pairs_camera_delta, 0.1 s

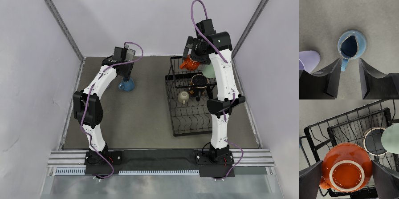R 221 -202 838, 0 -13 99, 97 25 4, 81. L -145 -160 1010, 15 -16 98, 92 37 -8, 30. Camera 962, -3 -48 -88

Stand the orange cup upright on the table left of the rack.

R: position x=-34 y=-5 z=-18 rotation rx=+0.4 ry=-12.0 rz=+5.1 grip=-40 | L: position x=+9 y=-11 z=-36 rotation rx=+5.1 ry=+12.1 rz=-9.0 grip=+1
